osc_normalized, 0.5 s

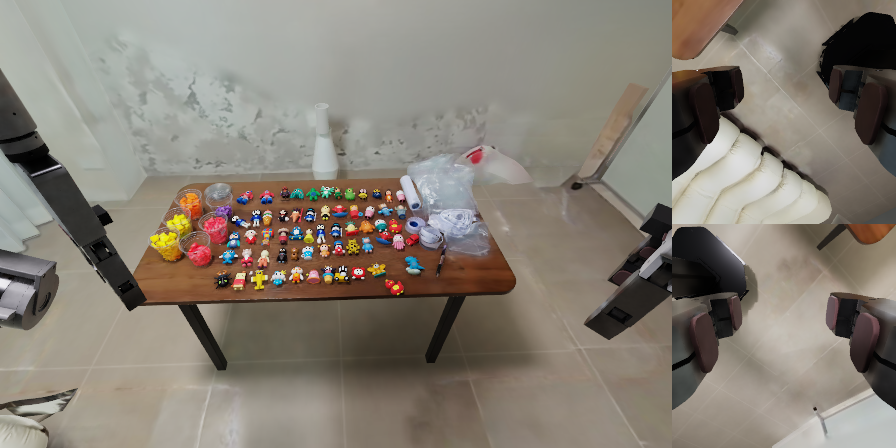R 341 -428 370, 3 1 -100, 66 -75 1, 101. L 438 425 282, -9 -5 -100, -65 -75 9, 102. Base. Camera 60 1 801, 73 0 -68, 0 -100 -1

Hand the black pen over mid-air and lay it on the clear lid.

[0.000, 0.000, 0.000, 0.000, 0.000, 0.000, -1.00, 0.000, 0.000, 0.000, 0.000, 0.000, 0.000, -1.00, 0.118, -0.103, 0.002]
